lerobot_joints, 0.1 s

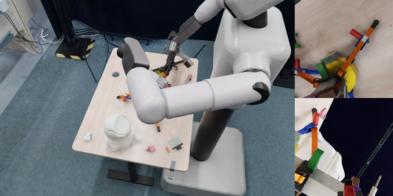R joints 21 62 -71 -72 -98 -12 -71, 276 -176 177, 7 98 -17, -45 18 87, 14. L joints -91 25 106 -89 23 -51 -46, 376 -3 271, -8 -26 -96, 46 85 -27, 12. Camera 214 696 1121, 11 -59 -80, -98 -19 0
{"right_j1.pos": 21.2, "right_j2.pos": 62.3, "right_j3.pos": -70.9, "right_j4.pos": -71.9, "right_j5.pos": -98.5, "right_j6.pos": -12.0, "right_j7.pos": -70.8, "right_grip.pos": 20, "left_j1.pos": -91.1, "left_j2.pos": 25.1, "left_j3.pos": 106.3, "left_j4.pos": -88.7, "left_j5.pos": 23.1, "left_j6.pos": -51.0, "left_j7.pos": -46.4, "left_grip.pos": 17}

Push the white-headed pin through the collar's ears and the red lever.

{"right_j1.pos": 22.7, "right_j2.pos": 62.1, "right_j3.pos": -70.0, "right_j4.pos": -71.0, "right_j5.pos": -101.1, "right_j6.pos": -8.7, "right_j7.pos": -72.1, "right_grip.pos": 0, "left_j1.pos": -91.2, "left_j2.pos": 22.0, "left_j3.pos": 105.9, "left_j4.pos": -81.2, "left_j5.pos": 18.9, "left_j6.pos": -50.0, "left_j7.pos": -47.0, "left_grip.pos": 0}
